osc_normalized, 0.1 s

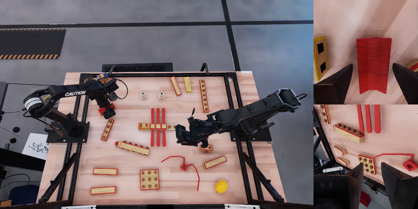R -103 -98 170, -17 61 -77, -13 -79 -60, 25. L 132 304 30, 0 0 -100, -87 -50 0, 61. Camera -301 15 1024, 42 0 -91, -1 -100 0

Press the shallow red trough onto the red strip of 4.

[0.000, 0.000, 0.000, 0.000, 0.000, 0.000, 0.38, 0.000, -0.001, 0.002, -0.001, -0.011, -0.004, 0.47]
